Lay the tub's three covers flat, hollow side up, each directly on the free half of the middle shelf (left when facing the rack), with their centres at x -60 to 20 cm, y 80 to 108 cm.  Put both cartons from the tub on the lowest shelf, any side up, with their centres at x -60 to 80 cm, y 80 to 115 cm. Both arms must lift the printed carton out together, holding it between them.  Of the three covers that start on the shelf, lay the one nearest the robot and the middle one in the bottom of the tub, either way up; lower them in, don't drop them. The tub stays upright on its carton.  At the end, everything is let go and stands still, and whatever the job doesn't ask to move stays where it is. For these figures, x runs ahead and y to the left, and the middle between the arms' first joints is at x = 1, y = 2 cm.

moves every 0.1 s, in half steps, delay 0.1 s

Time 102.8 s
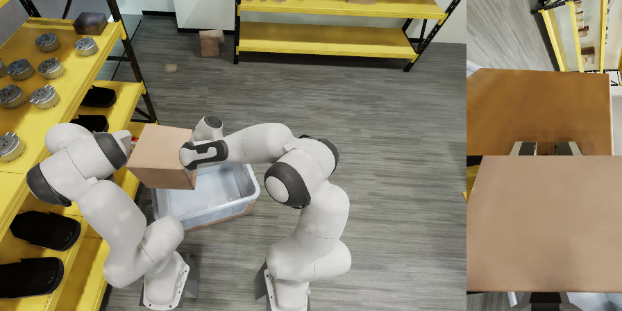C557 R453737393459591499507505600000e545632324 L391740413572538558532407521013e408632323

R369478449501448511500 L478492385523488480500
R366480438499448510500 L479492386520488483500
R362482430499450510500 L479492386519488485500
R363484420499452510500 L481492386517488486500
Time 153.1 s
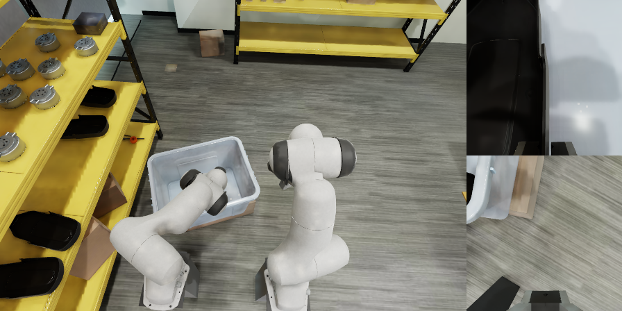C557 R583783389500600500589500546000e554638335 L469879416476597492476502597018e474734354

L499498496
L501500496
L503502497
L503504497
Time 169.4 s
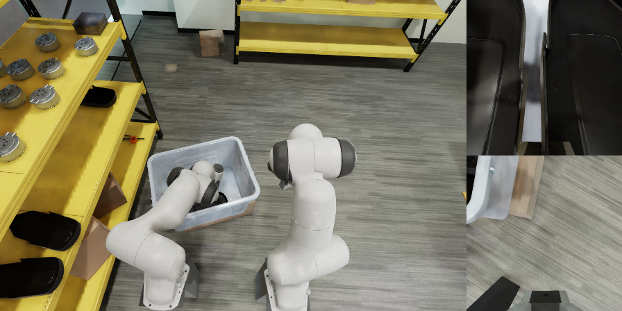C557 R583783389500600500589500546000e554638335 L467878422477597497468496595005e462733361

L509504519
L507502510
L501506496
L497512482
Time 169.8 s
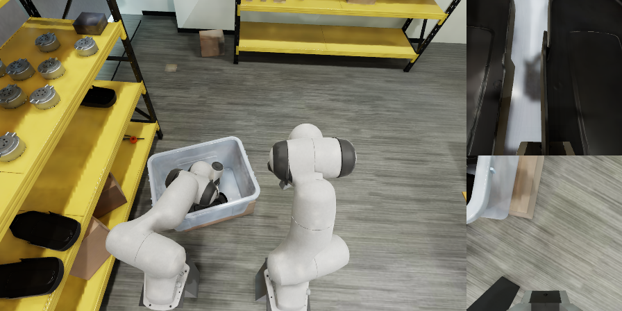C557 R583783389500600500589500546000e554638335 L468877427480598499467494594005e460735360

L492516477
L492516479
L493514481
L494510484
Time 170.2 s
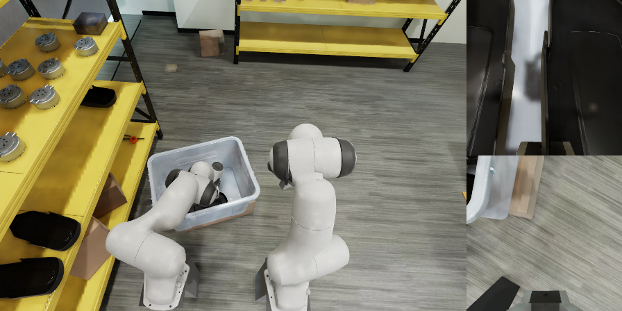C557 R583783389500600500589500546000e554638335 L469877427480598499468494595005e460736360

L494508486
L495506490
L496504493
L497500497
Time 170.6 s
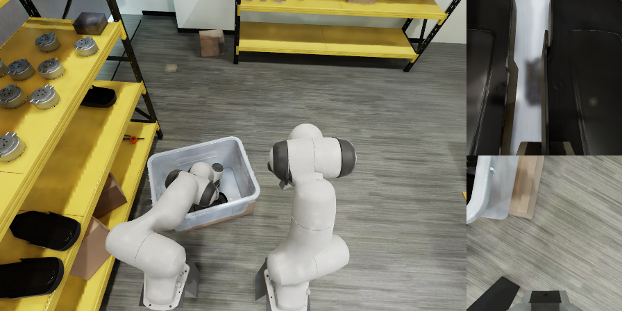C557 R583783389500600500589500546000e554638335 L468879425479598498469495595005e460736360

hold
hold
L503494503
L505492506
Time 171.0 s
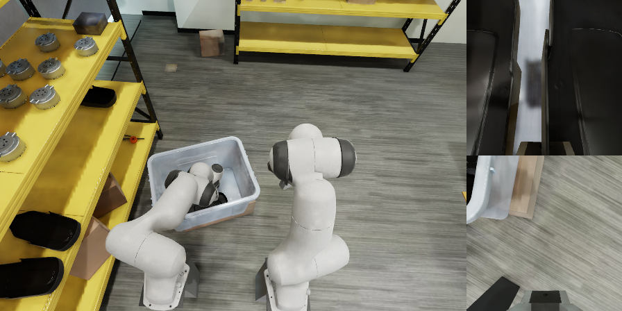C557 R583783389500600500589500546000e554638335 L467880424479598497468496595005e459737360

L505490510
L505490512
L506488514
L506488514
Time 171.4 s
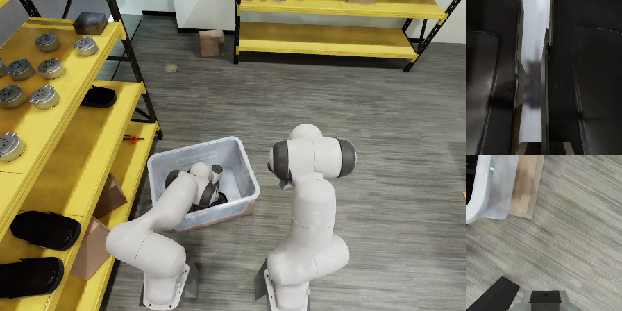C557 R583783389500600500589500546000e554638335 L467880423479598497468496595005e459737360

L506488514502500499525
L506488514502500499525
L506488516502500499522
L506488514
